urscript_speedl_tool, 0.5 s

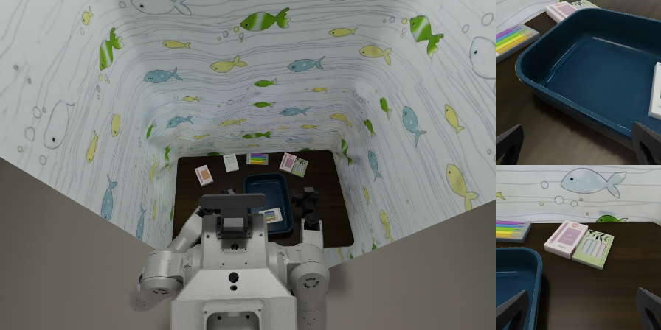R 296 1263 524, -3 36 93, 100 -1 4, 89. L -43 1325 502, 73 44 52, 57 1 -82, 89. Camera 1421, 1 88 47, 100 -1 0

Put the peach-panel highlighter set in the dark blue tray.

speedl(in_tool([0.000, 0.000, 0.000, 0.00, 0.00, 0.00]), a=5) # right
rq_move(3) # right
speedl(in_tool([-0.021, -0.127, -0.047, 0.45, 0.03, -0.20]), a=5) # left
rq_move(0) # left
